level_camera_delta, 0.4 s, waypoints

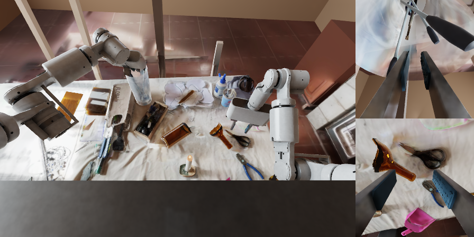R 280 689 374, 0 100 0, 96 0 -28, 56. L -212 584 656, 9 86 51, -98 0 18, 17. Base. Head 0 58. Camera 817, 0 85 53, 100 1 0

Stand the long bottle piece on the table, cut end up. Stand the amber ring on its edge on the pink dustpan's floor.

R500500500500500500501 L503430487499488496507 B500500501
